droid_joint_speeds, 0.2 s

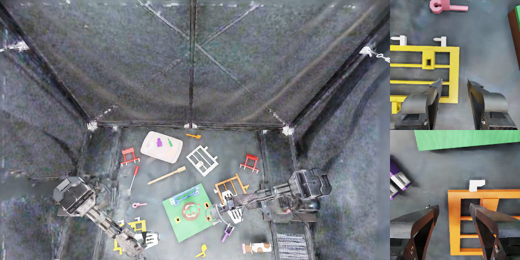R joints 9 -3 46 -1 46 -13, -39 -214 25, 0 -1 -100, 93 37 0, 41. L joints -39 10 27 11 66 31, -169 212 50, 26 5 -97, 22 -98 0, 39. Camera -197 -1 1249, 44 -2 -90, 2 -100 3

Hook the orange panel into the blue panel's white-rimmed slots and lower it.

[0.00, 0.05, 0.02, 0.00, -0.06, 0.00, 0.37, 0.00, 0.00, 0.00, 0.00, 0.00, 0.00, 0.39]
